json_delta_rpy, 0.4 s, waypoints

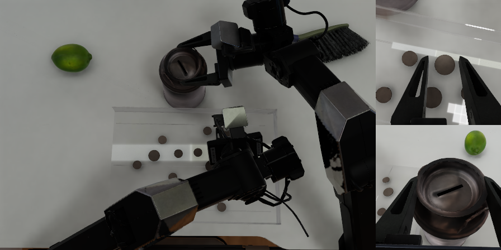R 409 16 154, -9 96 -25, 100 10 1, 70. L 309 -72 29, 70 13 -70, 18 -98 0, 35. Camera 103 1 876, 25 1 -97, 0 -100 -1

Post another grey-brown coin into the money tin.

{"right": {"position": {"x": 0.1, "y": 0.1, "z": 0.1}, "grip": 0.61}, "left": {"position": {"x": -0.1, "y": -1.0, "z": -1.8}, "rotation": {"roll": -0.2, "pitch": 0.3, "yaw": -0.2}}}
